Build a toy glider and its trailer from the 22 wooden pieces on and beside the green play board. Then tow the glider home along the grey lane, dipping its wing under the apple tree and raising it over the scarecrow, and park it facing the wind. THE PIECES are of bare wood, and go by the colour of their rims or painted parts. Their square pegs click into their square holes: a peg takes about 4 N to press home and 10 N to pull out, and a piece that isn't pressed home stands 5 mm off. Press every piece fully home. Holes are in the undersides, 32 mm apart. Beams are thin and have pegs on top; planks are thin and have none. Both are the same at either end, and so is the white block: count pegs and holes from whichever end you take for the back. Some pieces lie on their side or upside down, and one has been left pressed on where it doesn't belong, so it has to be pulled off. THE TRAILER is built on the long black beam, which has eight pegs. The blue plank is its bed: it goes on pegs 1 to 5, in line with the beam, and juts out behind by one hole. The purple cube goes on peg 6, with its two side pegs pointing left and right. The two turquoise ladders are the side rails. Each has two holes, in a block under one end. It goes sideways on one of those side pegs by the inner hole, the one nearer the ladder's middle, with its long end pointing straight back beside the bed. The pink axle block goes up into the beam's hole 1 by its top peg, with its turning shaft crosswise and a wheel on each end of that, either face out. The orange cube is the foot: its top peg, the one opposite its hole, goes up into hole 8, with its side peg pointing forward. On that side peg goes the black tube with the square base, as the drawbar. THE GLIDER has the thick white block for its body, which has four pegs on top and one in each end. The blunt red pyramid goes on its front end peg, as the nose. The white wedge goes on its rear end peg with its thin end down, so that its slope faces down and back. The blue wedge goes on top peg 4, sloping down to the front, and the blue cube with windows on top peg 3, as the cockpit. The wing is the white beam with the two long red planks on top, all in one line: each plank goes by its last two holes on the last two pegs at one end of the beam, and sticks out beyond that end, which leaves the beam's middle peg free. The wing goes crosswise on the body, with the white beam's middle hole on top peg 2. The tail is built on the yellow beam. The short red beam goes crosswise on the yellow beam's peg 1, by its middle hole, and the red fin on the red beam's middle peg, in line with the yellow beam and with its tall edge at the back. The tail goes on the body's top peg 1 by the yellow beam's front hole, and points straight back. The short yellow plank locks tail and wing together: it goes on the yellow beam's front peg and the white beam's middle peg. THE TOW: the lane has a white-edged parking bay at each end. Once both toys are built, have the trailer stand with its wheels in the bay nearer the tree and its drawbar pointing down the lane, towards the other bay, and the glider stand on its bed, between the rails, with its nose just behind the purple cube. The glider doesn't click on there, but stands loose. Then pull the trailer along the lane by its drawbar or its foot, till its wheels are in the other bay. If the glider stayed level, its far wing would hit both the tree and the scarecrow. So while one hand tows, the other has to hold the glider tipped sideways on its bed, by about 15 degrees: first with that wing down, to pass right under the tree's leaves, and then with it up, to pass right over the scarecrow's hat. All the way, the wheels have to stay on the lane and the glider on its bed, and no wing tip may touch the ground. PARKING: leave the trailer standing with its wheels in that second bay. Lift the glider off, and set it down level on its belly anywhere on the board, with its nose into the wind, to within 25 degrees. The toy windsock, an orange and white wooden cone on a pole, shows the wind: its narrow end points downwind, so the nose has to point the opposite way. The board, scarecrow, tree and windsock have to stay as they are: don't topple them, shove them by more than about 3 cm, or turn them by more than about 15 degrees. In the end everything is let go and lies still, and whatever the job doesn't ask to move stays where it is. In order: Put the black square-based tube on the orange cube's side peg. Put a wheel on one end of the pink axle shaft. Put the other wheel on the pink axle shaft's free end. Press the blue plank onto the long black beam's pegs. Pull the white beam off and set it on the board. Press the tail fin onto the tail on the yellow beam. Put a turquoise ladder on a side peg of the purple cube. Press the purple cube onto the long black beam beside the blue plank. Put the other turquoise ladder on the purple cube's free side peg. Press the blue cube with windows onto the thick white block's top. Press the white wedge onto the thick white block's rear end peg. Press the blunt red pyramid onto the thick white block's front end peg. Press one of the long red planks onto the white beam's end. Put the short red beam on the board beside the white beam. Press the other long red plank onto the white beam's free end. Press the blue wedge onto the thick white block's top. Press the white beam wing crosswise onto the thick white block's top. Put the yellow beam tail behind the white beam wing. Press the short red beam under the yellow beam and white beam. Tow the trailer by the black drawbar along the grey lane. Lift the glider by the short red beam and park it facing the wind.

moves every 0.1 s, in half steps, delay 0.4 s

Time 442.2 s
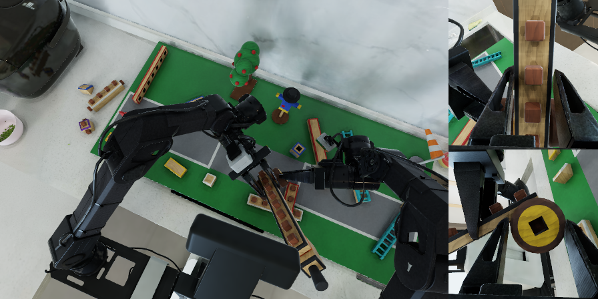C573 R536645275404526507527592527051 L527633264560512421423536447031

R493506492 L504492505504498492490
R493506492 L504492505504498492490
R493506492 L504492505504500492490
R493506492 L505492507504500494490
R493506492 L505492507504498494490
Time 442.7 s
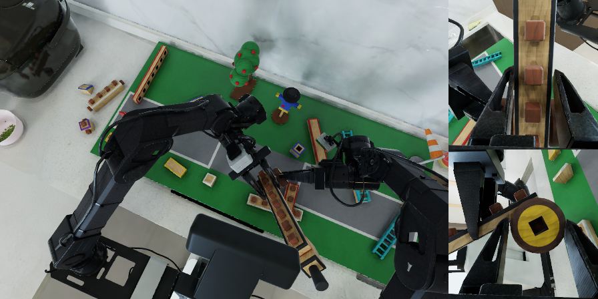C573 R536645275404526507527592527051 L527633264560512421423536447031

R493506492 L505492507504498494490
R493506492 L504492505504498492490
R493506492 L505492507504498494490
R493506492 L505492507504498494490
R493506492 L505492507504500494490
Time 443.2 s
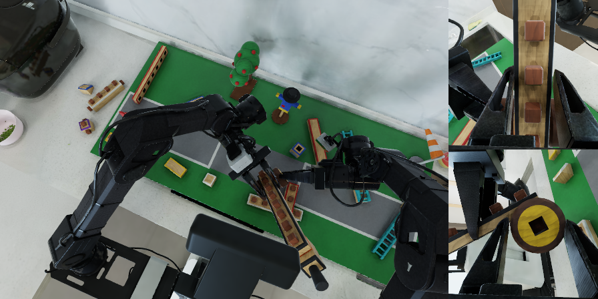C573 R536645275404526507527592527051 L527633264560512421423536447031

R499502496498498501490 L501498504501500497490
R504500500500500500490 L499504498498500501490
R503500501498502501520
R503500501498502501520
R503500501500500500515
